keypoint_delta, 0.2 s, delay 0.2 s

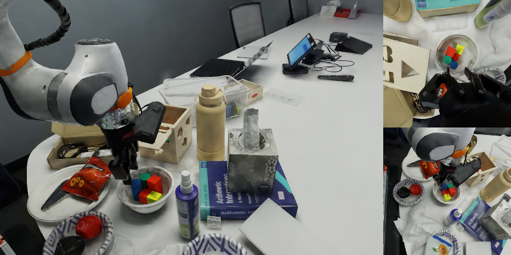R -177 460 519, 3 100 4, -11 5 -99, 51. Camera 558, -2 53 85, 100 4 0

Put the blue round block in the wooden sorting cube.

R501510506492499496506500507
